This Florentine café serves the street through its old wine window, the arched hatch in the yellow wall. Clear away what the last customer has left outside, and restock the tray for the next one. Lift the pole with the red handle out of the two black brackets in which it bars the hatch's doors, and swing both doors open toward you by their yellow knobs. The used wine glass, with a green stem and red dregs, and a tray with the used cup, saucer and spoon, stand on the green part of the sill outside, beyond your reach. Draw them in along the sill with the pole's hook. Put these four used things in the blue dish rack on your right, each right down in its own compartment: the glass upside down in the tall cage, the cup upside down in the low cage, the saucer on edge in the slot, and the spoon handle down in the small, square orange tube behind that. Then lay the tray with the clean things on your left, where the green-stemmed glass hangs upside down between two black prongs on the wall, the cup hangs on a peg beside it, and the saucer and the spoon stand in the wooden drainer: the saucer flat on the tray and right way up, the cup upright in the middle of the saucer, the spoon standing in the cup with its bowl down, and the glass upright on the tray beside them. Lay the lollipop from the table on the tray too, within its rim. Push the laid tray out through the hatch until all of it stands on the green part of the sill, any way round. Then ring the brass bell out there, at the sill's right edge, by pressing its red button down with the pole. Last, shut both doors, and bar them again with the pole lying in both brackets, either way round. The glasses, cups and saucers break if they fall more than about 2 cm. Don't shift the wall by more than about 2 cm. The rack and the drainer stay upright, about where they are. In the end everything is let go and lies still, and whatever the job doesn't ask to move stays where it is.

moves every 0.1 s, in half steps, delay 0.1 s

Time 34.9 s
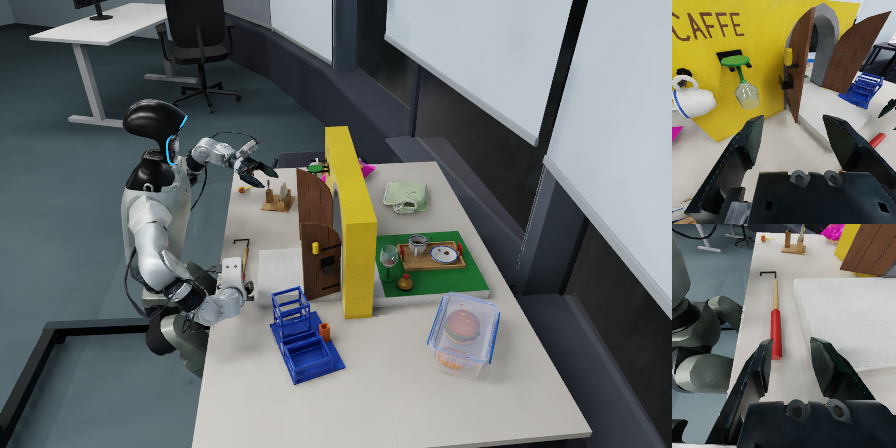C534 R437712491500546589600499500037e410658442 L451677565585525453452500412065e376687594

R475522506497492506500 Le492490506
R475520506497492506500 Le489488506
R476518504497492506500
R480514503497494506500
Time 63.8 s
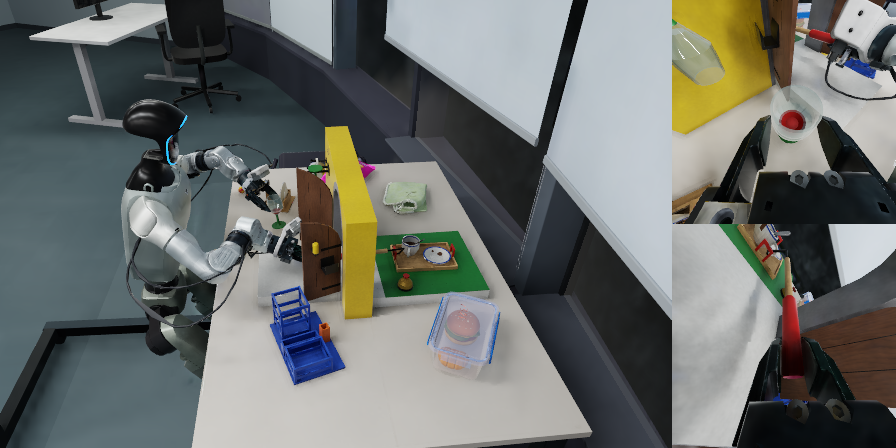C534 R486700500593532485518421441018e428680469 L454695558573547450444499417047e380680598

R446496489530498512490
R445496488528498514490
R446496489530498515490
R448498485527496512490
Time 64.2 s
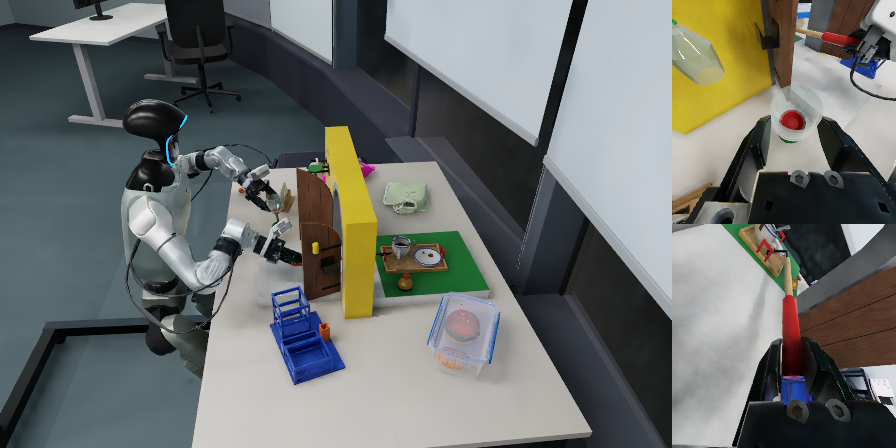C534 R477699496591541491523434429018e423682462 L454695558573547450444499417047e380680598

R449502481524494510490
R455508475518488504490
R460510472513482501490e439476428
R466510469510480496490e430464428
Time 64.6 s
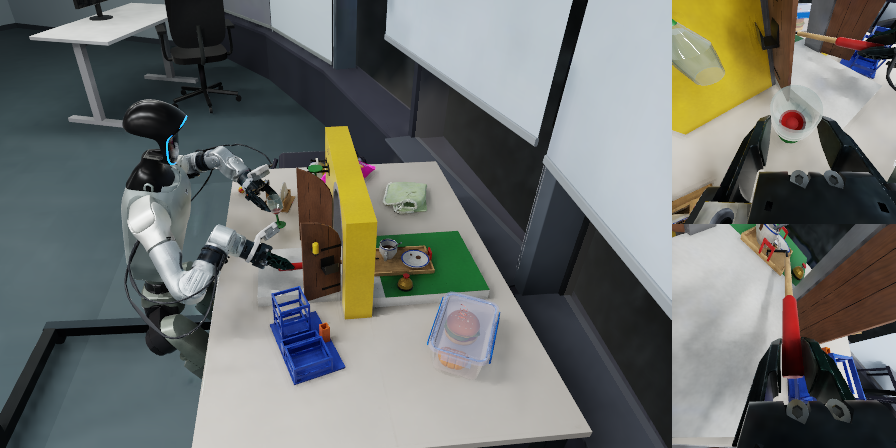C534 R469701490588547499529443423018e414681453 L454695558573547450444499417047e380680598

R467506471511480494490
R466508475511480494490
R469504475511478494490
R470504476511478491490
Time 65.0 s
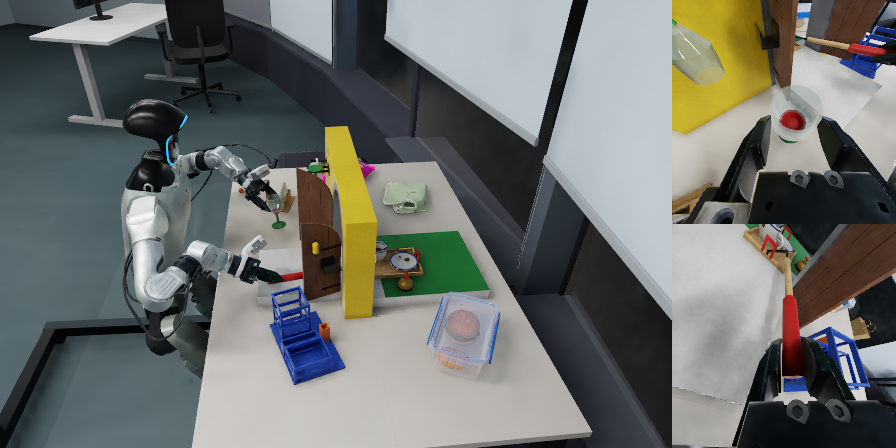C534 R463704483589545509535446424018e401672442 L454695558573547450444499417047e380680598

R469502475511478491490
R467500476506478489490
R466498475498480484490
R464498476494480483490
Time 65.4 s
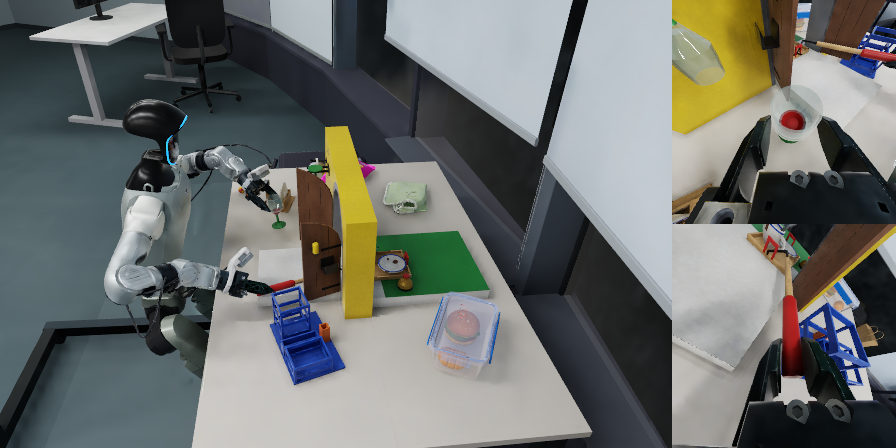C534 R457706476589542519541446427018e391662438 L454695558573547450444499417047e380680598

R462500476493480482490e490452499
R460502475491480483490e497458500
R455506475493480485490
R450510471493480490490
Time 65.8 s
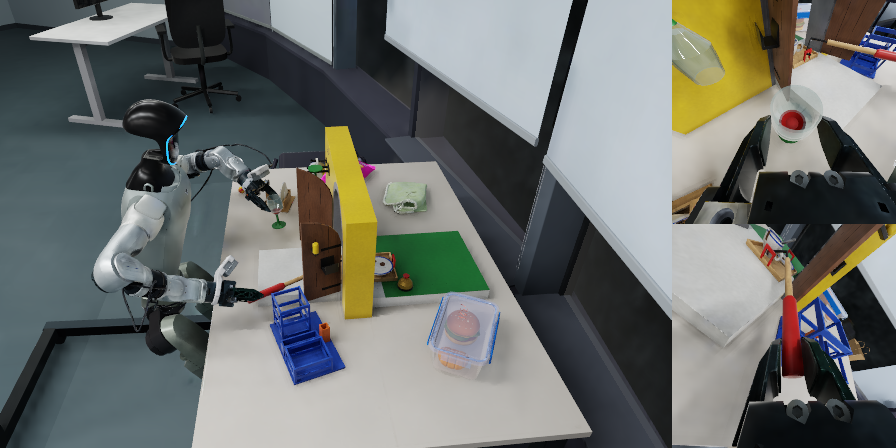C534 R451705471591533526541437434018e389655438 L454695558573547450444499417047e380680598

R450508468491480489490
R453504465490476490490
R454502461489474492490
R456500459490472493490
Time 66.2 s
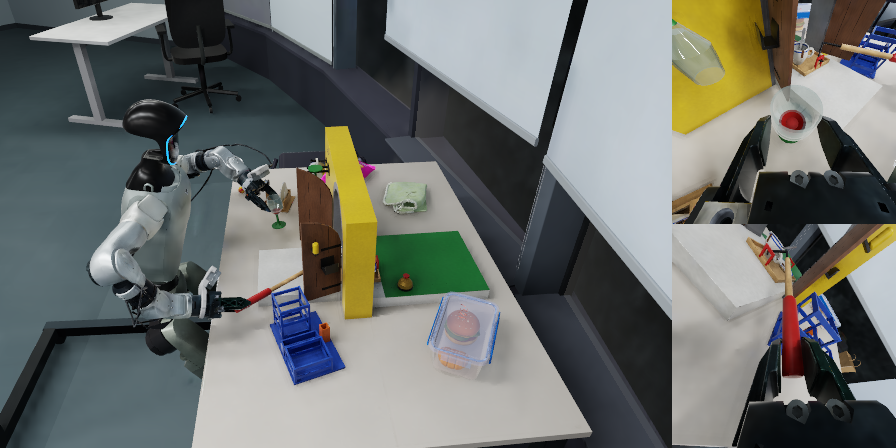C534 R445705465589528536544429445018e388652438 L454695558573547450444499417047e380680598

R457500458490474493490
R453500459489474489490
R447502459484474485490
R445502462481474482490
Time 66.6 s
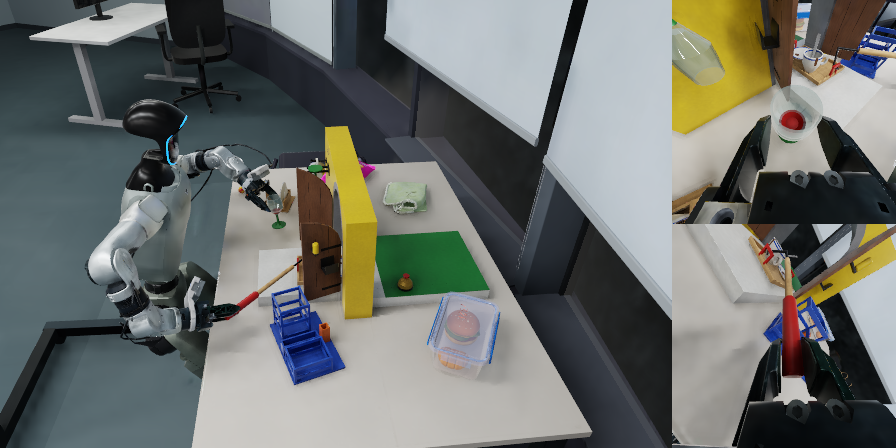C534 R439704458585522549544420459018e387653438 L454695558573547450444499417047e380680598

R446502464479472479490
R445494468480474483490
R442490471479478487490
R442482476479482496490
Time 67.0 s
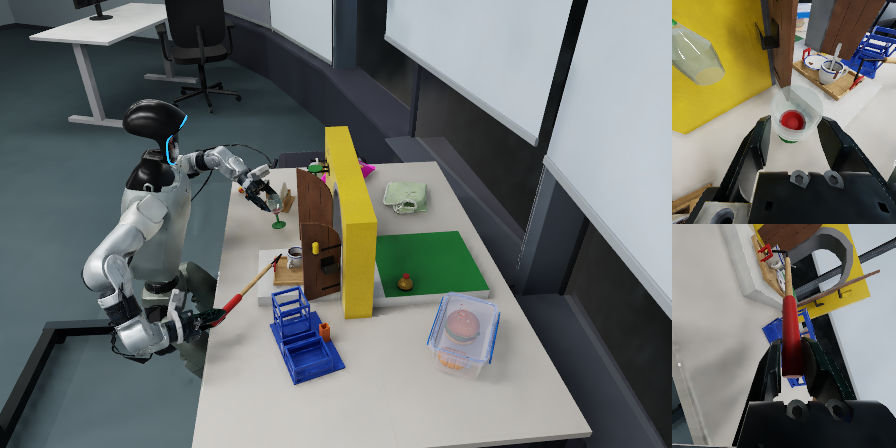C534 R431702454578517560538411476018e385654438 L454695558573547450444499417047e380680598

R448476482479484499490
R452472486479486499490
R452472489482486499490
R472482492487490496490e497476506
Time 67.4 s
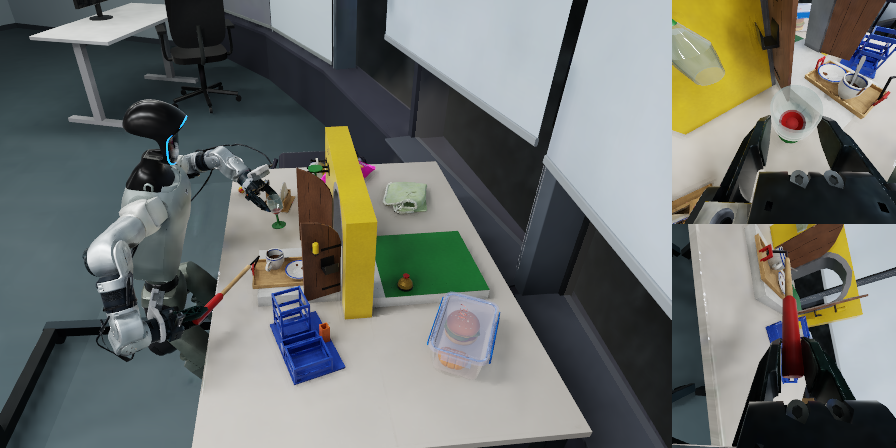C534 R422697452571526565542410491018e388646439 L454695558573547450444499417047e380680598

R496484493493496490490
R500496494
R487506490497504506490
R483508489499506507490
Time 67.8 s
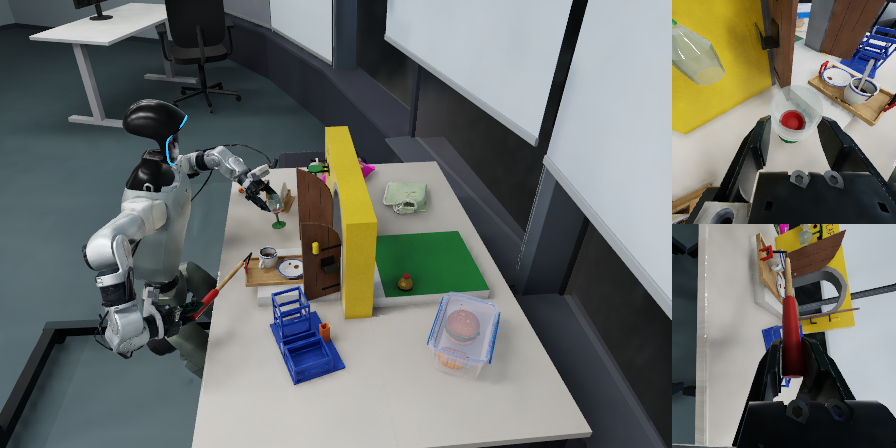C534 R423694452570523568535407494018e388644439 L454695558573547450444499417047e380680598

R483508489499506507490
R487508490499504507490
R493504493
R496504496
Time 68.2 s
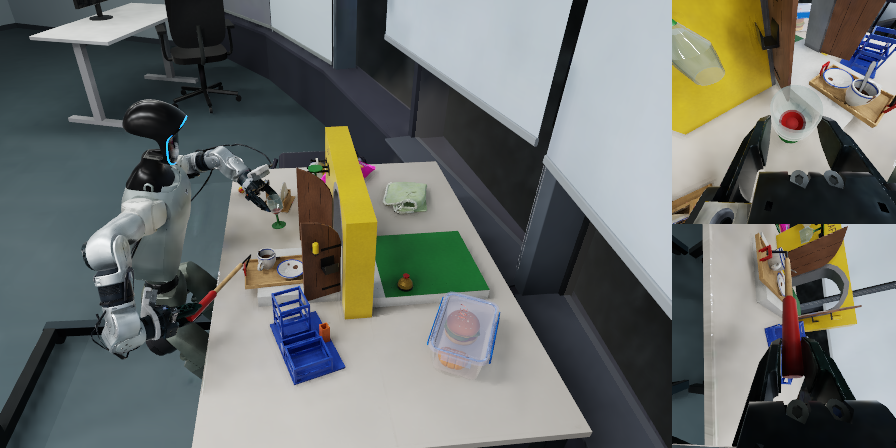C534 R422695451571524566538408494018e388644439 L454695558573547450444499417047e380680598

hold
hold
hold
R507502507
R513502515
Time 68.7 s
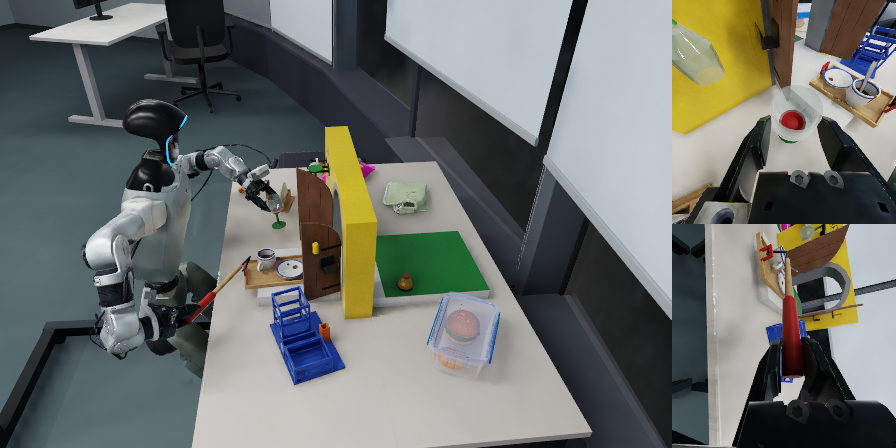C534 R421696451570526566539408495018e387644439 L454695558573547450444499417047e380680598

R521498521
R527494524e473500499
R523494517e472504497
R516494513
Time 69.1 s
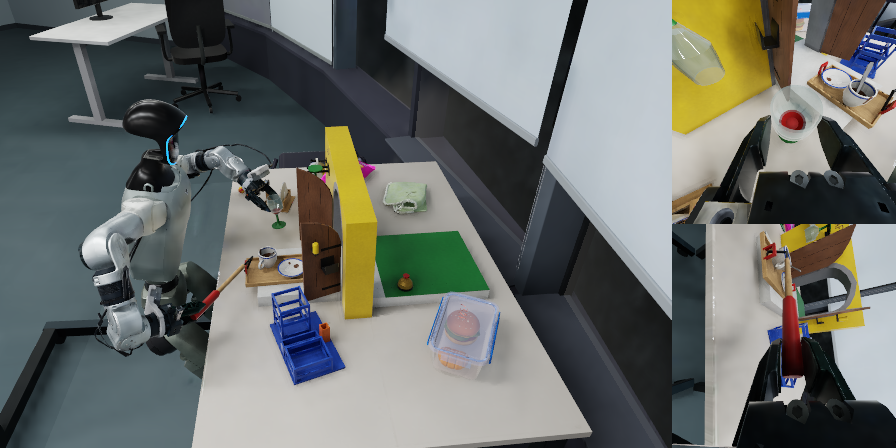C534 R424696454571526566538408495018e386643439 L454695558573547450444499417047e380680598

R507494510
R507488504
R507472501
R507460501
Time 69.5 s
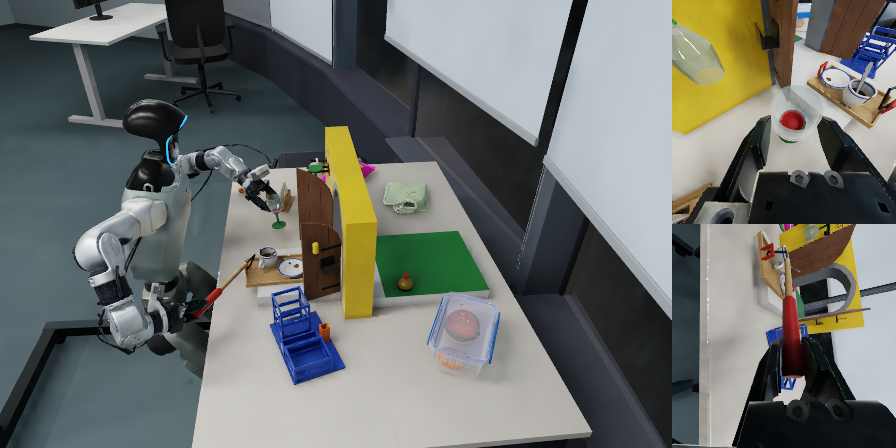C534 R425695455570527566540409495018e382643440 L454695558573547450444499417047e380680598

R507450504
R510448507503498494490
R510458510504498493490
R510474507503498494490
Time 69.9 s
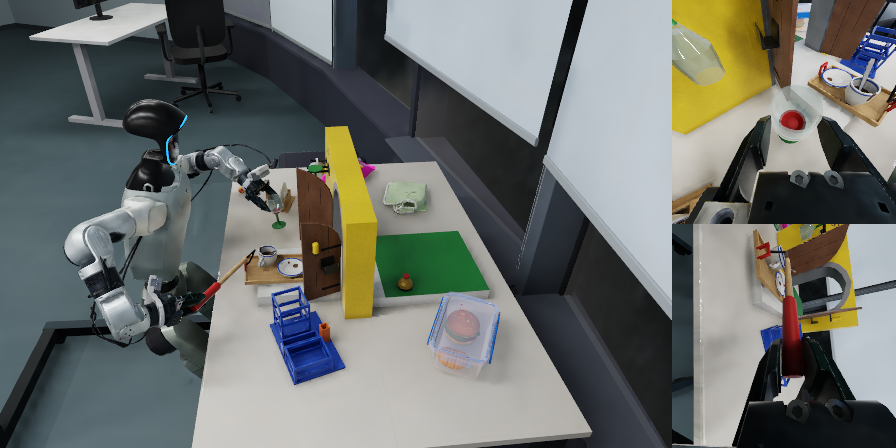C534 R424689454570528565541409496018e378641441 L454695558573547450444499417047e380680598

R509484506503500494490
R506488503504502496490
R507488501504502496490
R507488501504502496490
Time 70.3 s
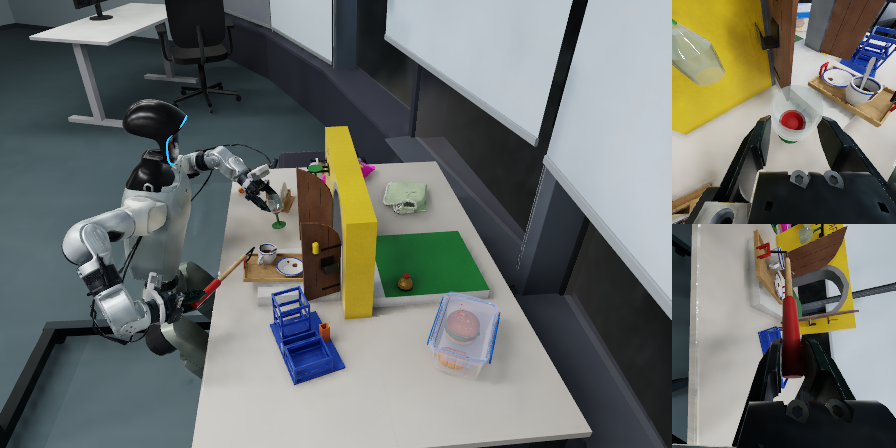C534 R425688455570528566540408496018e378640441 L454695558573547450444499417047e380680598

R506492500
R503496500
hold
hold
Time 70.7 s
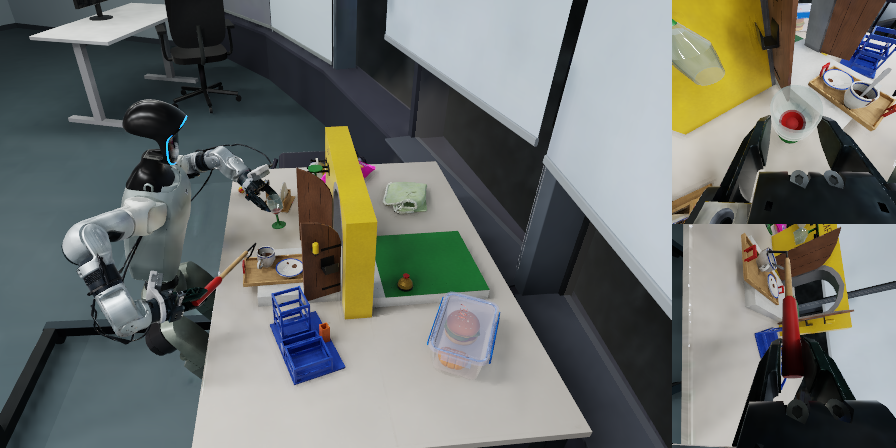C534 R425687455571526566539408494018e378640441 L454695558573547450444499417047e380680598

hold
hold
R489498497
R479496496
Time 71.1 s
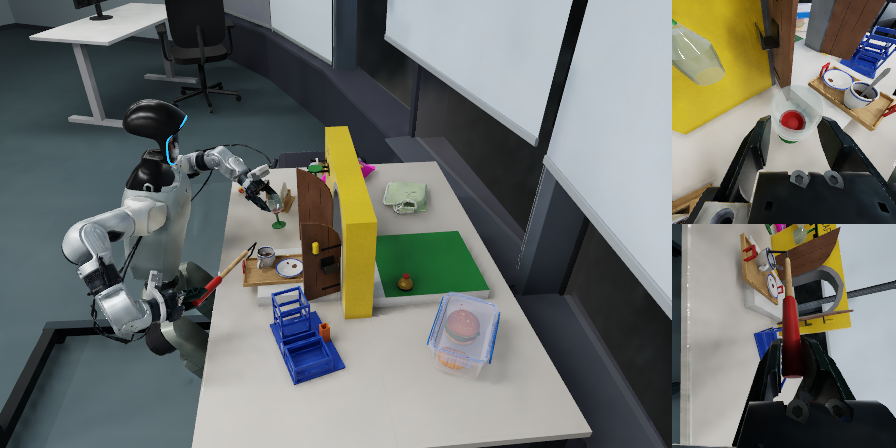C534 R425687455571525566538408494018e377640441 L454695558573547450444499417047e380680598

R472496497
R473500502
R477500503
R479500502
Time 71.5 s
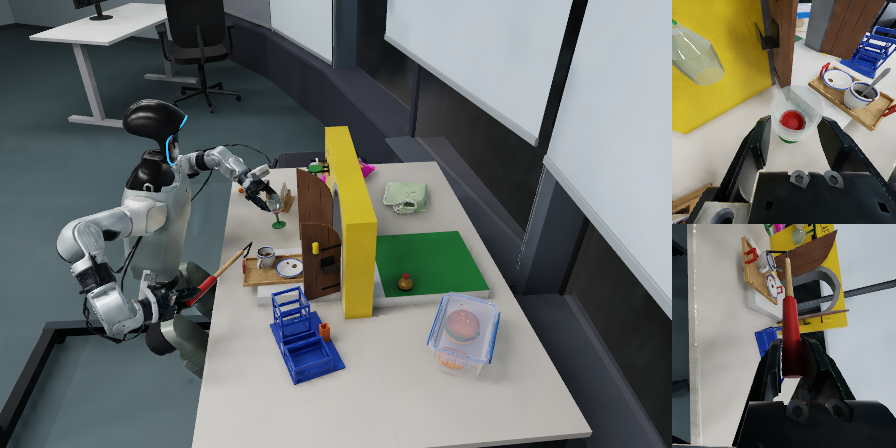C534 R421686454572525565538408494018e374639442 L454695558573547450444499417047e380680598

R480500500
R480500500
R484502502
R490502501e487506502
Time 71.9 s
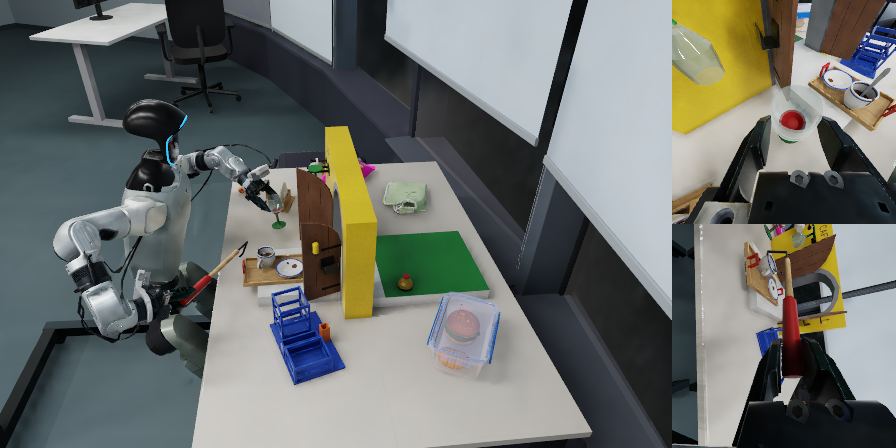C534 R419685454572525565538408494018e372639442 L454695558573547450444499417047e380680598

R493504501e492508500
R494504500
R494508500
R496506501
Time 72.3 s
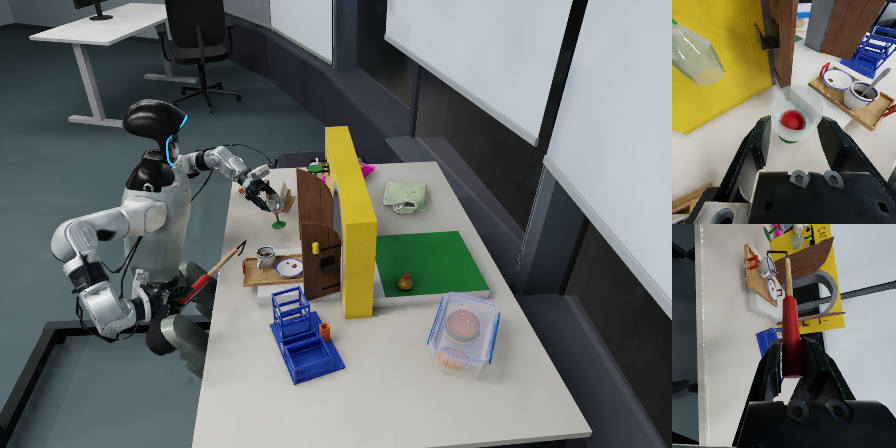C534 R419685454571524566537407493018e371640442 L454695558573547450444499417047e380680598

R496506501
hold
hold
hold
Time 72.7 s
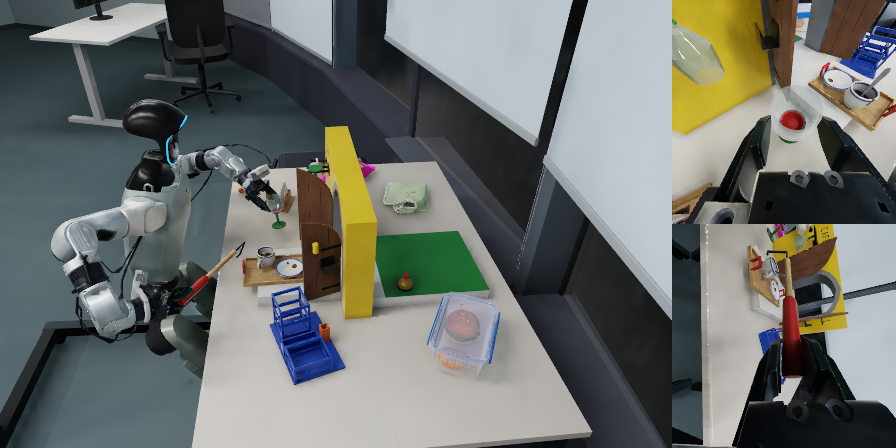C534 R418686454571526566539408494018e370641442 L454695558573547450444499417047e380680598

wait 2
Re479522502
Re460544503
Re451562505
R494502500e459568507
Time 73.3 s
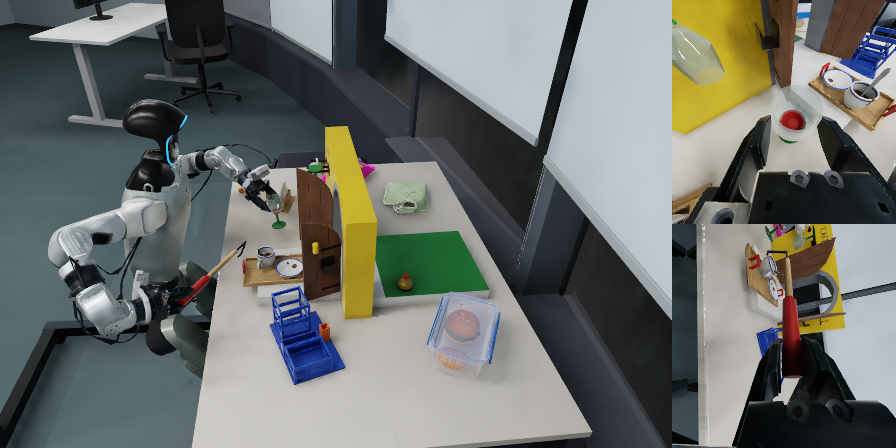C534 R418686454571525566538408495018e366646443 L454695558573547450444499417047e380680598

R499498501e466578509
R500494503e475574509
R497494506
R496494507503496497490
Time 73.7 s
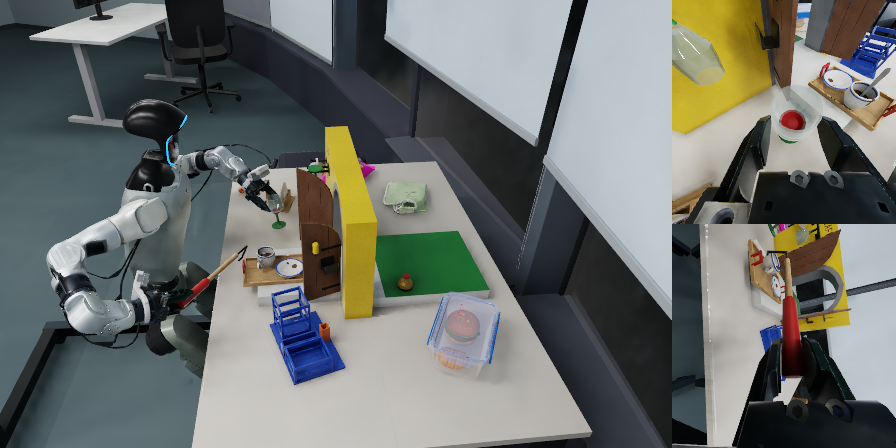C534 R418686453572527564540409493018e361654444 L454695558573547450444499417047e380680598

R497498506501496496490
hold
hold
R497506503
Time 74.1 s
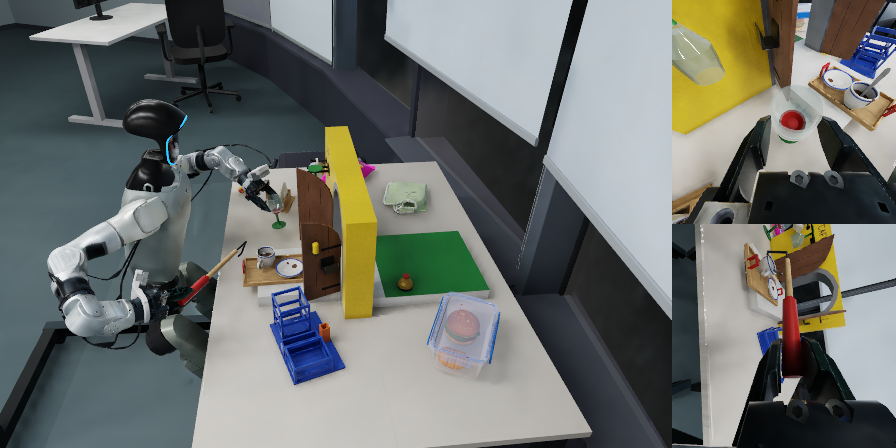C534 R418685454572524565538408492018e361657444 L454695558573547450444499417047e380680598

R499506501
R499504501
hold
hold
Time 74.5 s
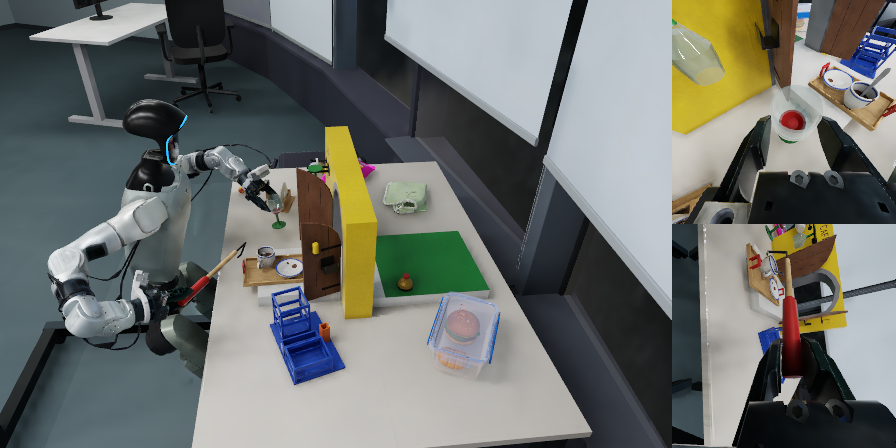C534 R418686454572525565538408494018e361658444 L454695558573547450444499417047e380680598

R495510520511498506490
R492520537523496508490
R503536554530494515490
R519546561530494521490
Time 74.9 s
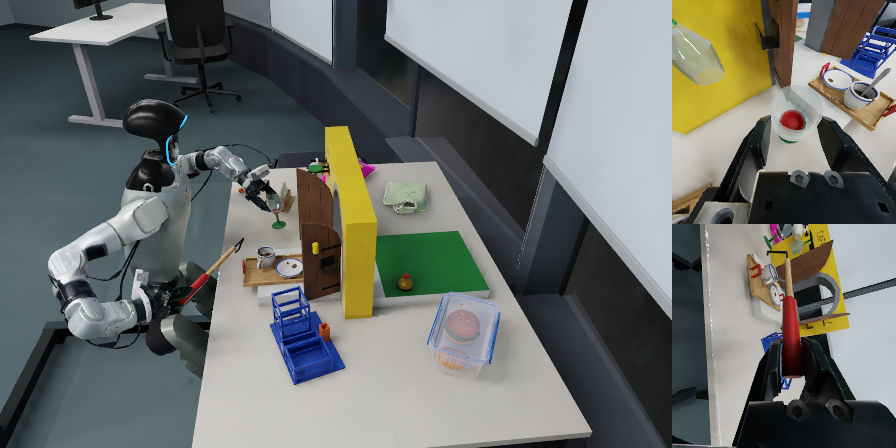C534 R417688459569521569542410485018e362658444 L454695558573547450444499417047e380680598

R522540552521496521490e534482483
R517544554516494527490e542476480
R515548556514492531490
R510538544512494525490
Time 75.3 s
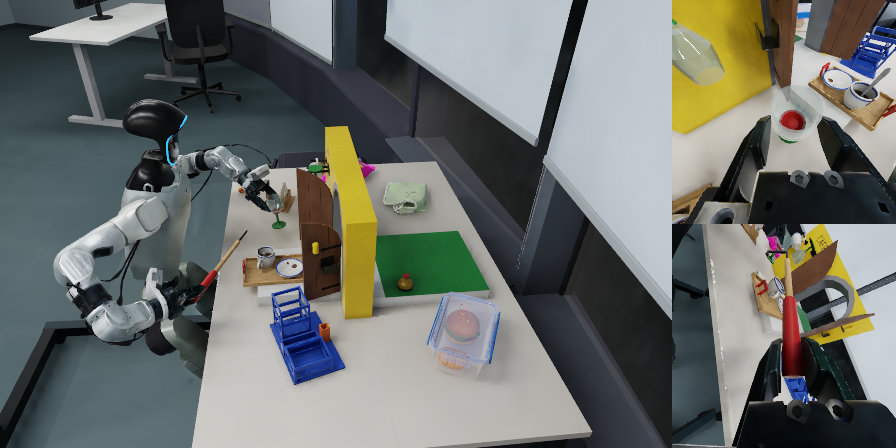C534 R421695469562523575556420479018e368656441 L454695558573547450444499417047e380680598

R503540542507492530490
R500542548505488535490
R498546559503482542490
R495544557503484542490
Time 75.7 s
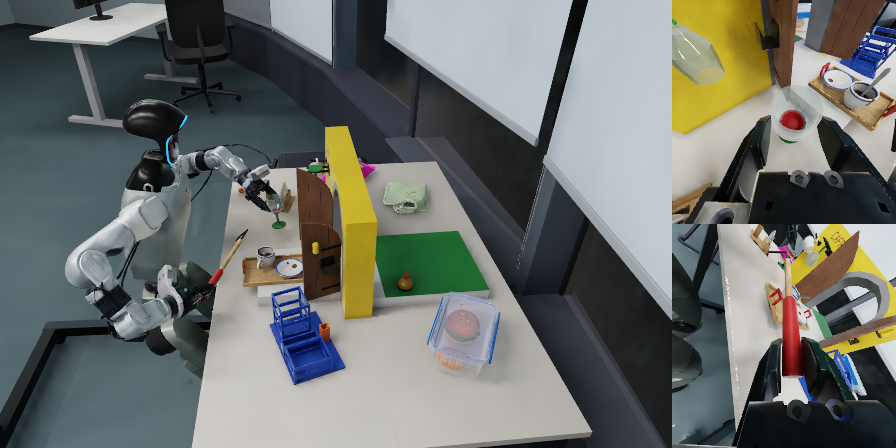C534 R423701477550530581571432481018e377654439 L454695558573547450444499417047e380680598

R492540554503484545490
R491538552505486547490
R489532554503490551490
R491530552505492552490
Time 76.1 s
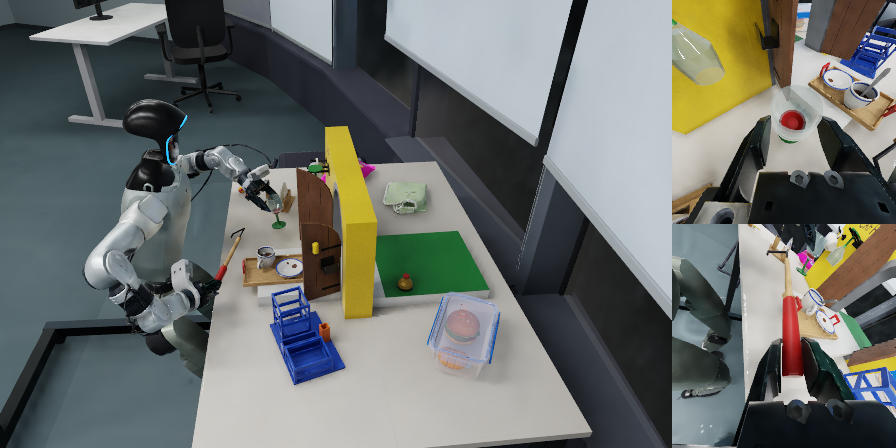C534 R424706487535537586586451486018e386654438 L454695558573547450444499417047e380680598

R495526551506498554490
R500522548506504554490
R496532541503506551490
R497542537502508547490
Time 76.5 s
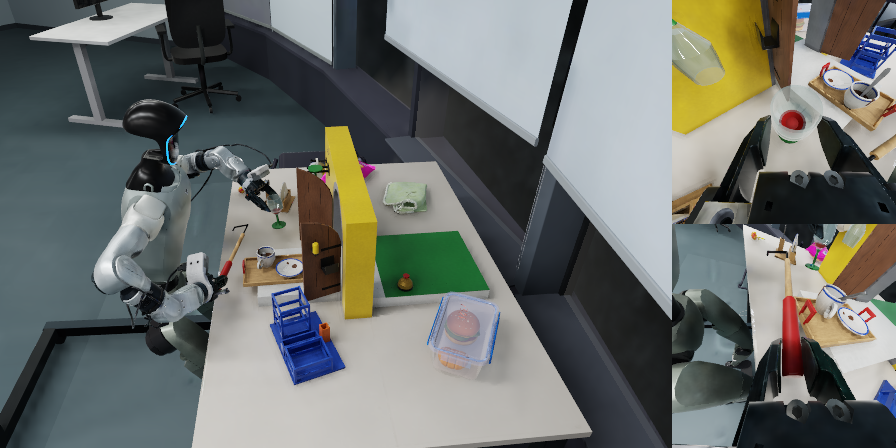C534 R425710495524542588596478485018e389659438 L454695558573547450444499417047e380680598

R495550523500506531490
R489548511497500517490
R489542503496496507490
R490536501494494503490
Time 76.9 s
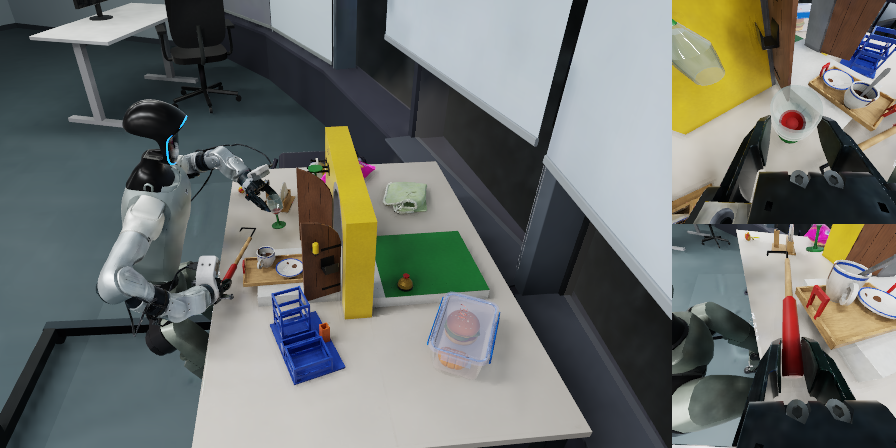C534 R426717498523543587597491479018e389665438 L454695558573547450444499417047e380680598

R490530501494494500490
R490522501494494500490
R492520503496494499490
R492518503497494500490
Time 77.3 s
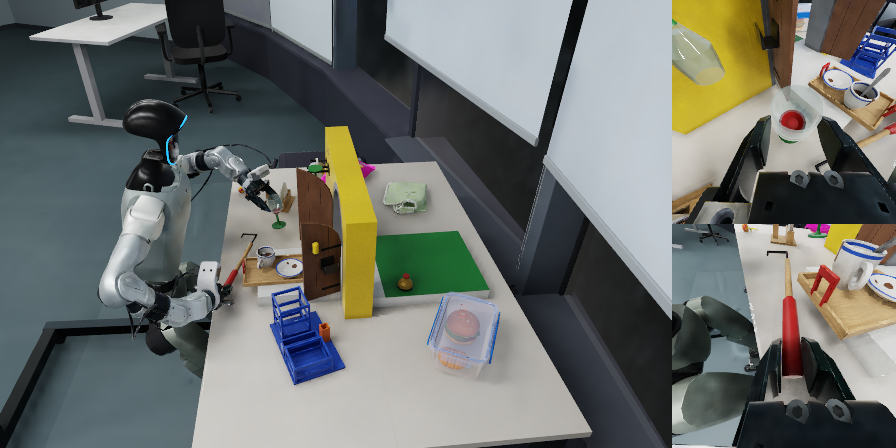C534 R425720497522544587597492479018e388669439 L454695558573547450444499417047e380680598

R490520504497494500490
R490518504497494500490
R492512506499492499518
R493506504499492499518
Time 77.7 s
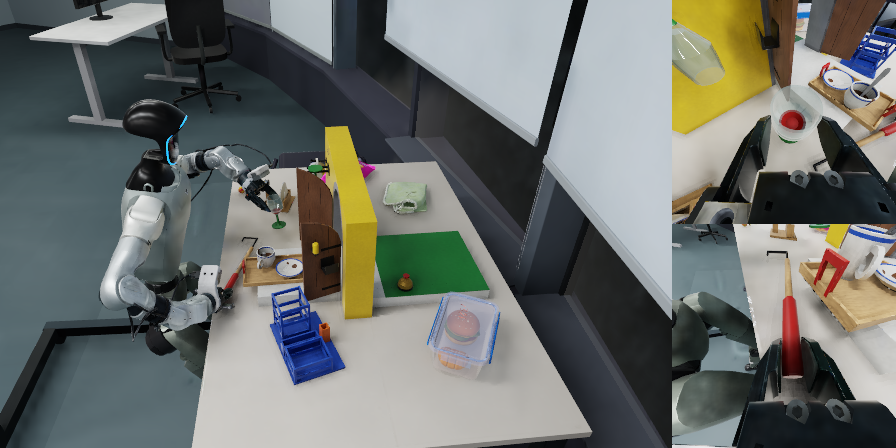C534 R425723497523545587597492479020e388671440 L454695558573547450444499417047e380680598

R493502504499492499515
R492504506499494499500
R492502506499494499500
R492502506499494499500
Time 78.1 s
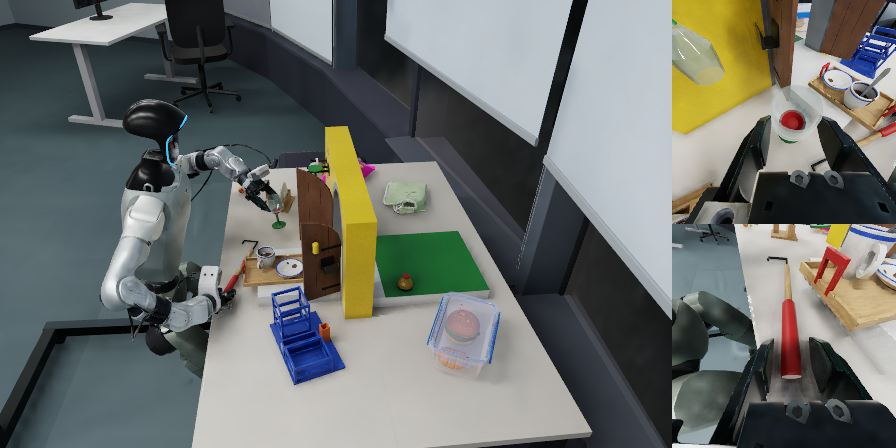C534 R425723497522544587598492480035e388672440 L454695558573547450444499417047e380680598

R493502504
R496500501
hold
hold
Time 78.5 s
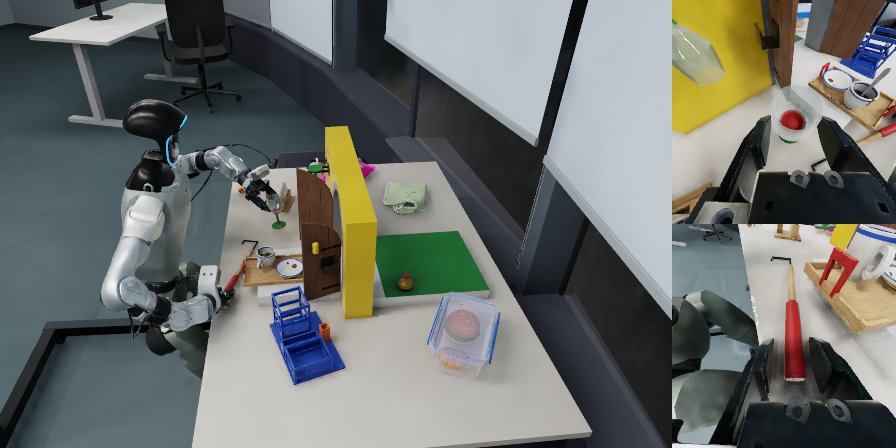C534 R424723498520544587598491482035e388672440 L454695558573547450444499417047e380680598

hold
hold
R498474487 L500494489484502499490
R496448476 L498486476469504500490
R510424482514504508527 L498480470458504500490
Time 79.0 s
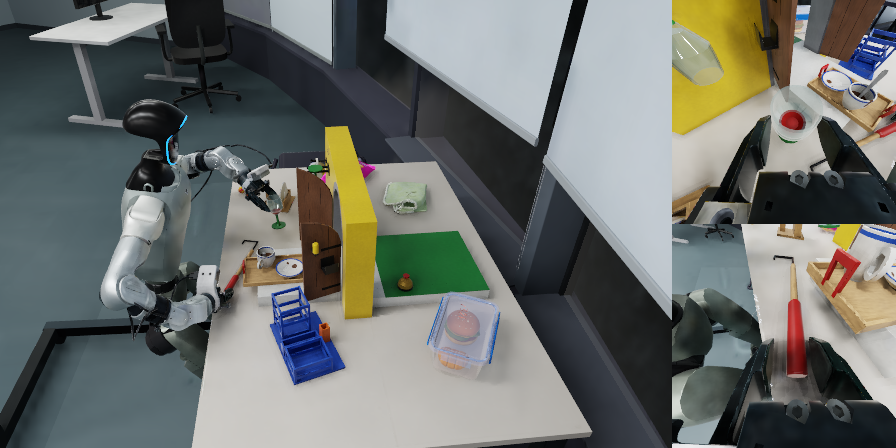C534 R422721495518547586598492484035e388668439 L454694556573543447444493418047e380682597

R531410497531508511527 L497478466455504500490
R528438503527508510515 L497484477469504500490
R531444505530508512500 L496484476469504500490
R537442511534506517500 L496482473465506502490
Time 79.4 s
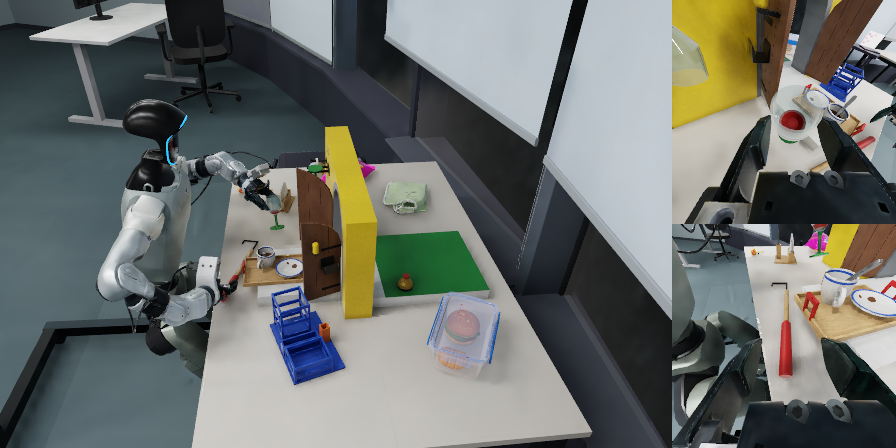C534 R426710495517536592598501481061e390662438 L454692552572531438442477422047e379686594

R547430512541508521500 L495478465455506500490
R545434511541510527500 L494478463453506502490
R545434511541510527500 L493476462452506500490
R547432512544510526500 L493478462452508500490
